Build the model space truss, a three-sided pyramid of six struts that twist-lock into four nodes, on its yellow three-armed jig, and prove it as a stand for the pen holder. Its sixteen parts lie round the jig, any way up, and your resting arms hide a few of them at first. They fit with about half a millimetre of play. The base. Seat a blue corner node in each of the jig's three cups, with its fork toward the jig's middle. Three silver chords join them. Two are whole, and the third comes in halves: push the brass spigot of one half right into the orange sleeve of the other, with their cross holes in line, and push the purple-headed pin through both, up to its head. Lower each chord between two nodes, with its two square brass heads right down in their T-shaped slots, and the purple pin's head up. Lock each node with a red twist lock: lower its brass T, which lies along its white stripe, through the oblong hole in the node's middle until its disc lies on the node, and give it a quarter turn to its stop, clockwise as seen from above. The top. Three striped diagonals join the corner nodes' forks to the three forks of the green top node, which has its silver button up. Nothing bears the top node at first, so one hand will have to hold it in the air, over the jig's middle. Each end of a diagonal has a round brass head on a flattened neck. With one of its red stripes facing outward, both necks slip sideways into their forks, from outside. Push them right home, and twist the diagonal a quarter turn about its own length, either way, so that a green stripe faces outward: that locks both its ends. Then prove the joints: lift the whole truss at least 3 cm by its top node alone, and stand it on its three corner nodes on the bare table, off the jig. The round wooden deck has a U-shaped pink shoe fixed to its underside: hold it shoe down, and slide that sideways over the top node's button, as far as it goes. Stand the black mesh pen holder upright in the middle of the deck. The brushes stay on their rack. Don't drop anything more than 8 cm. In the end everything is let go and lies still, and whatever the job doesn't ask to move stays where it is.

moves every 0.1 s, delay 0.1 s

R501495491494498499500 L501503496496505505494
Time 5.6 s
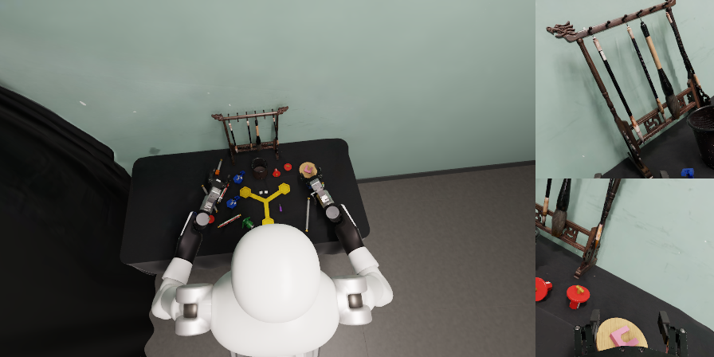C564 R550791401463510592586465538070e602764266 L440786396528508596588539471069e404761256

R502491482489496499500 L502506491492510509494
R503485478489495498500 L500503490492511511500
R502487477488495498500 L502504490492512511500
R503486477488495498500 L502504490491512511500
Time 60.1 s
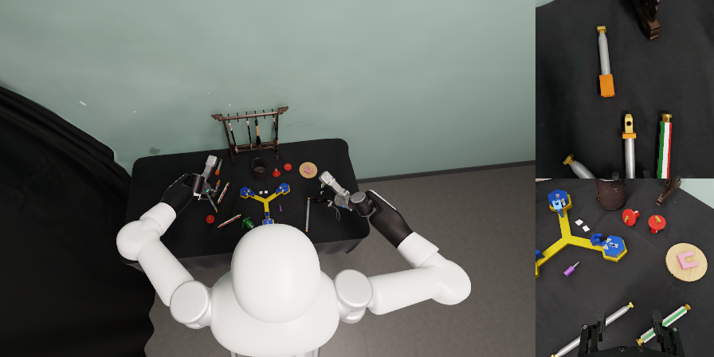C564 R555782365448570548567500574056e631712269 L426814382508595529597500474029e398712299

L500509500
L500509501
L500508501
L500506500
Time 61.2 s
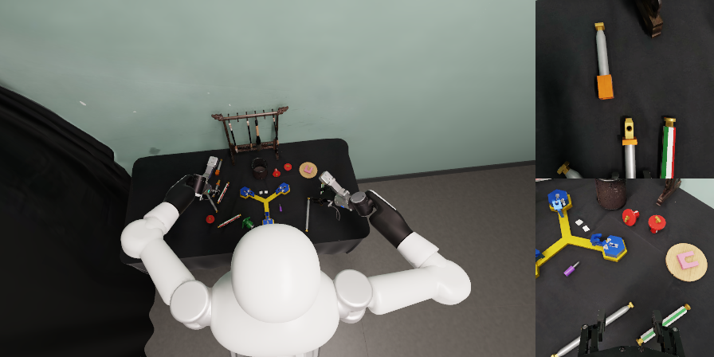C564 R555782365448570548567500574056e631713271 L426817383508596529597500474029e399714300

R470500503495505502470 L500501500500500500471
R473498502497502502480 L500500500500500500483
R475498502497503502500 L500500500500500500489
R470499504495506502500 L500500500500500500489
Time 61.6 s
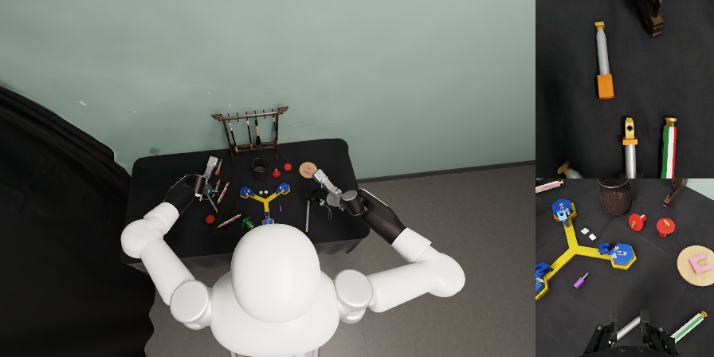C564 R546782366449572547573507568026e629715276 L426817383508596529597500474011e399714300

R474499502497502501500 L500500500500500500489
R474498503497502501500
R470499505495505502500
R475498503497502502500
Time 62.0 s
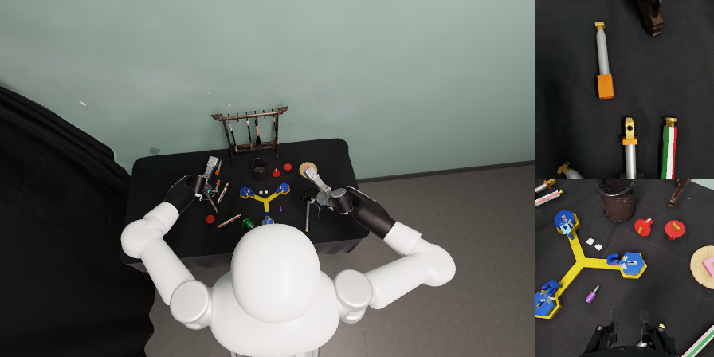C564 R534782366450574545577514563026e625717284 L426817383508596529597500474011e399714299

R479499504497503502500 L503485499500500499490
R475500505495505502500 L506471498501499499490
R474500503496503501500 L506469502503499498490
R477500503497503501500e487512516 L518479498506499496490
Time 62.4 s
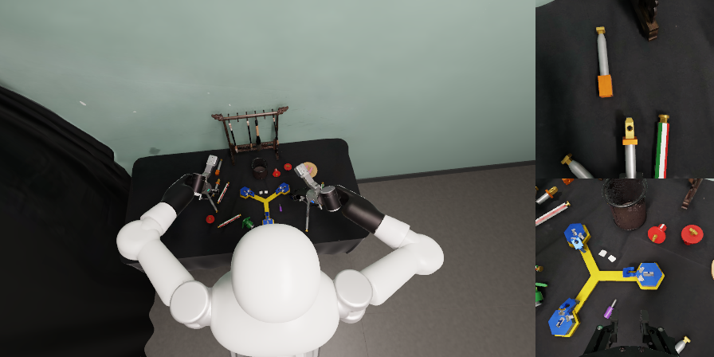C564 R523782367451576543580520557026e619721292 L428809382509595531597499475011e396711297

R478499504496504502500e486513516 L529486492508497494490
R474501503495504502500 L536488488508497493490
R485501503498502501500 L521494492504498496490
R484500502498502501500 L522494493504498496490
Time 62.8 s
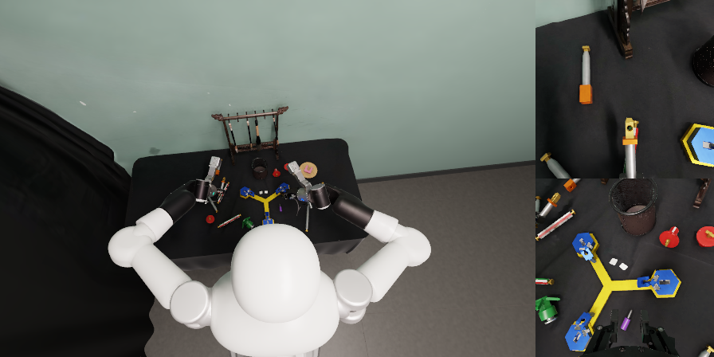C564 R515782367451577541582524552026e613725298 L439805379513590540598495479012e392712292

R481501504496504501500 L529490492508497494490
R473499503496504502500 L536489488508497493490e492510489
R484498504498502501500 L521494491504498496490
R484499503498502501500 L523494491505498495490
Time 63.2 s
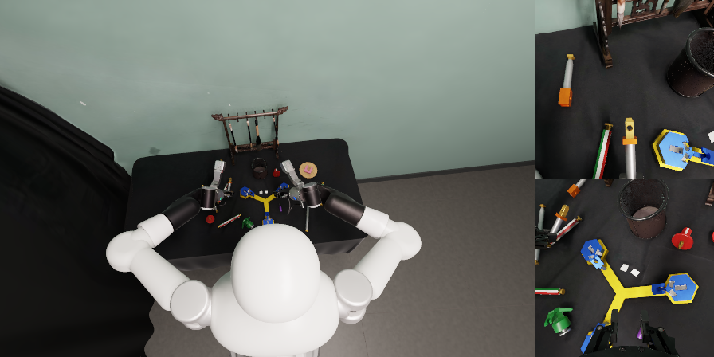C564 R507782368451578539584529547026e608727303 L450802376517585550598490483012e390714290

R480499505497504501500 L528491492508497494490
R473499503496504502500 L536491487508498493490
R484499503498502501500 L522494492505498496490
R485499503498502501500 L522494492504498496490
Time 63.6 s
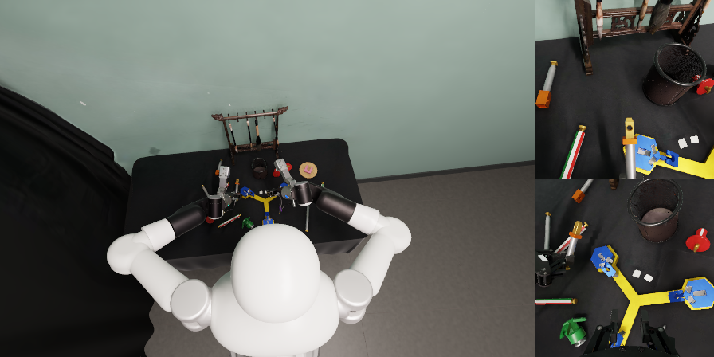C564 R500782368451579538585532542026e602728307 L459799373521579558598485485012e390717289

R481499505497504501500 L530489492507497495490
R476499504497504501500 L535490488508498494490
R484499503498503501500 L524494491505499496490
R487499502498502501500 L519496493503499497490
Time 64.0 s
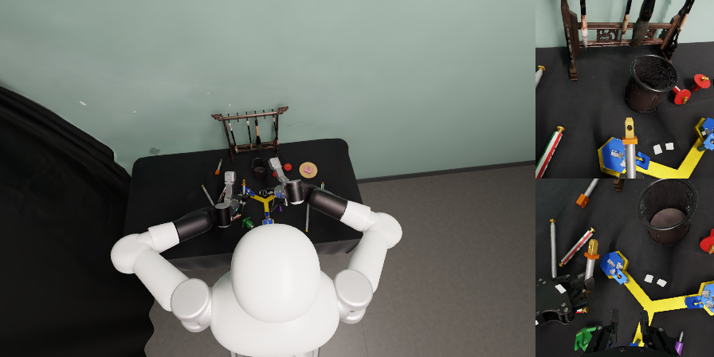C564 R492782369452580537586535536026e596730310 L469796370522572566597481488012e391720290

R488500503498502501500 L519493495504499496490
R488499503498502501500e487509504 L519494493504499496490e504512500
R491499503e489509503 L515496495503499497490e504511500
R492501501498501500500 L513497495502499497490
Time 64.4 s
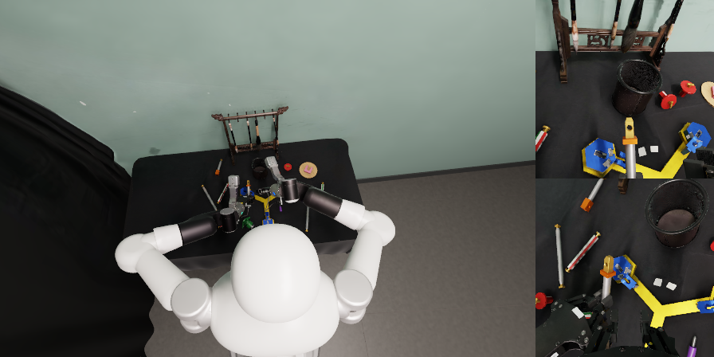C564 R488782370452580536587537533026e592731312 L475795369524567570597477489012e393723290

R494501501 L510496497
R495500502499501500500 L510496497502500499490
R495499502 L510495498503500498490
R495499502500501500500 L509497497
